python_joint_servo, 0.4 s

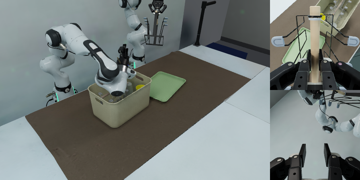R joints -2 22 5 -102 88 48 -40, 444 -123 409, -60 69 40, -9 43 -90, 37. L joints -12 -42 -2 -117 -27 104 40, 378 223 526, 37 -48 -80, -78 -63 2, 16. Camera 1403 -896 935, -61 55 -57, 67 75 0
right.servo_j([-0.032, 0.389, 0.087, -1.781, 1.536, 0.832, -0.694])
right.gripper.move(0.037)
left.servo_j([-0.216, -0.737, -0.043, -2.045, -0.466, 1.814, 0.695])
left.gripper.move(0.016)

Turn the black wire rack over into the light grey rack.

right.servo_j([-0.033, 0.138, 0.149, -2.091, 1.845, 0.928, -0.480])
left.servo_j([-0.269, -0.577, -0.151, -1.765, -0.541, 1.853, 0.563])
left.gripper.move(0.000)
